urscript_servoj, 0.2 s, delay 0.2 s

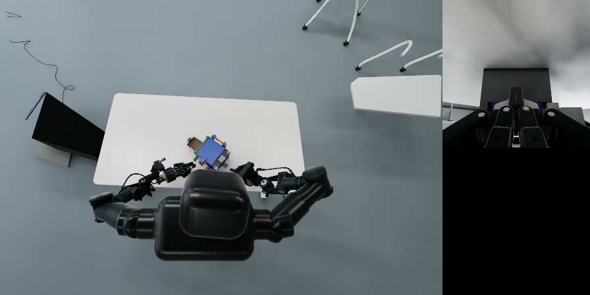R joints 56 -41 -26 108 -113 -8 -23, 278 -113 68, 42 57 -71, -80 60 0, 3. L joints -14 31 -21 -74 96 15 -35, 300 108 85, 48 -82 -30, -55 -55 63, 29. Camera 10 -45 1283, 31 0 -95, 2 -100 1
servoj([0.9835, -0.7161, -0.4508, 1.8837, -1.9723, -0.1342, -0.3980]) # right
rq_move(246) # right
servoj([-0.2465, 0.5497, -0.3629, -1.2873, 1.6702, 0.2547, -0.6060]) # left
rq_move(172) # left

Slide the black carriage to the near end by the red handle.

servoj([-0.2360, 0.5439, -0.3880, -1.2875, 1.5505, 0.1623, -0.5873]) # left
rq_move(174) # left
